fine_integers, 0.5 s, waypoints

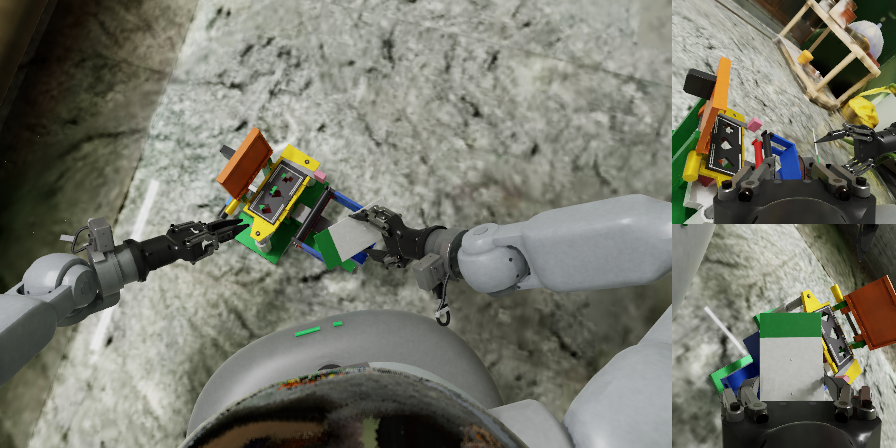R 346 -96 202, 41 54 -73, 78 20 59, 73. L 390 108 259, 23 -90 -38, -60 -44 67, 24. Camera 115 -5 1261, 24 -5 -97, -20 -98 0
34593,-9595,20216,15918,23981,11308,7276,39039,10784,25876,19521,-5019,6567,2444

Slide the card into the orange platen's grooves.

39047,-4635,22368,13457,23838,12300,6210,39127,9577,25227,19665,-6265,6841,2337
